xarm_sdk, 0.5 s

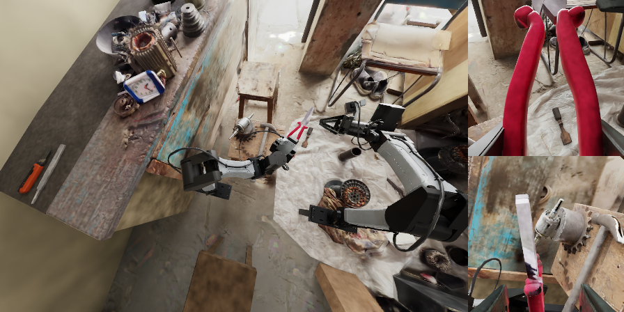R 369 -143 228, 23 94 -24, 35 -31 -89, 46. L 287 -35 168, 87 -45 -21, -46 -89 2, 50. Camera -15 85 804, 26 18 -95, 24 -96 -12
right.set_servo_cartesian([369.4, -143.0, 227.8, -105.0, -23.4, -7.6])
right.set_gripper_position(394)
left.set_servo_cartesian([286.6, -35.0, 167.9, 175.4, -77.9, -22.6])
left.set_gripper_position(436)

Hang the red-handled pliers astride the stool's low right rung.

right.set_servo_cartesian([362.0, -141.3, 233.5, -101.4, -26.5, -5.5])
right.set_gripper_position(392)
left.set_servo_cartesian([286.7, -34.9, 167.9, 175.4, -77.9, -22.6])
left.set_gripper_position(65)
